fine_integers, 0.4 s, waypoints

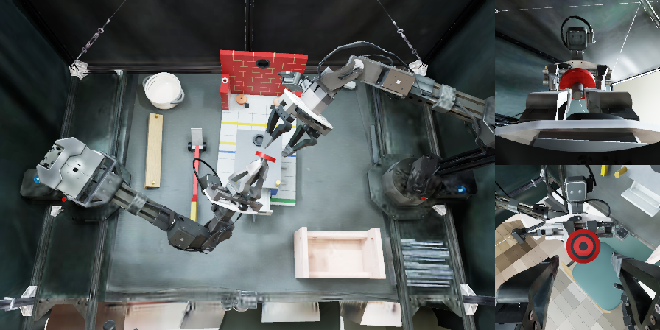R 0 -53 336, -50 65 -58, -2 -67 -74, 62. L -33 -22 312, 69 -55 47, 1 66 75, 14. Camera -256 16 965, 33 -1 -95, -1 -100 1
-47,-5264,33623,-22389,-2483,6057,6167,-3257,-2246,31150,8067,7253,3101,1378

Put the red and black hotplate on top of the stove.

-1463,-3856,32289,-22350,-2488,6135,6280,-3740,-2204,31130,8077,7038,3116,0
